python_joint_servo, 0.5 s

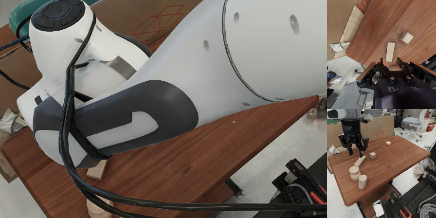R joints 3 36 14 -105 -5 137 -113, 599 197 62, -7 7 -99, -74 -67 1, 54. Camera 259 283 822, 38 -28 -88, -60 -80 0
arm.servo_j([0.059, 0.621, 0.247, -1.835, -0.092, 2.395, -1.974])
arm.gripper.move(0.054)

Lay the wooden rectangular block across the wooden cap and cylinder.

arm.servo_j([0.136, 0.620, 0.162, -1.888, -0.170, 2.495, -1.843])
arm.gripper.move(0.055)
